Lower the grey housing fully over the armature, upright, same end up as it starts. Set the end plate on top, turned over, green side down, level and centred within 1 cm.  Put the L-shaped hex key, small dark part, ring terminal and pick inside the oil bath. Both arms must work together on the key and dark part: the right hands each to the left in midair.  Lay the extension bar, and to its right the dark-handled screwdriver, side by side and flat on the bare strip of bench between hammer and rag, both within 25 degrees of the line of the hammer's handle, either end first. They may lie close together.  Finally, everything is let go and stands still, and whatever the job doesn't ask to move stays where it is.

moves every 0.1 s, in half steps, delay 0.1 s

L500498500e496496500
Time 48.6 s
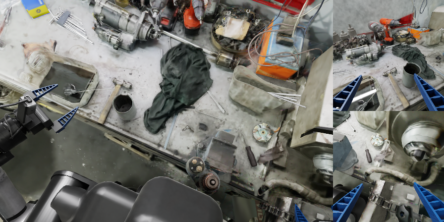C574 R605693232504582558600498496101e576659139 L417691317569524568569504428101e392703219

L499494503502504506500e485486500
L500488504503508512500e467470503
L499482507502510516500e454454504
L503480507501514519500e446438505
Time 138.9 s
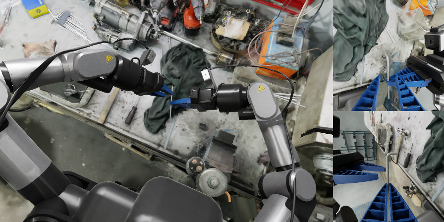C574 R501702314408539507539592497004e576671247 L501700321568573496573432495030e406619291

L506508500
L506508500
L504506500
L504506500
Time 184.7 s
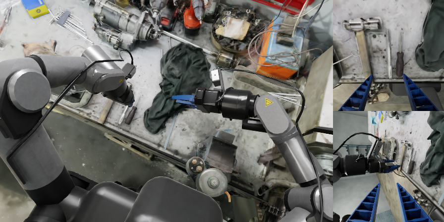C574 R504693315411539524539592497033e588663238 L455728322500600500592500460059e425609292

hold
hold
hold
hold
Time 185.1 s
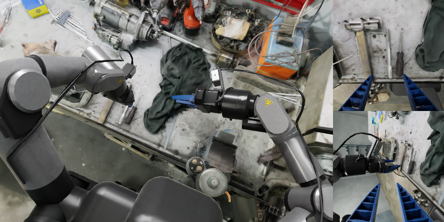C574 R504693315411539524539592497033e588663238 L455728322500600500592500460059e425609292

done
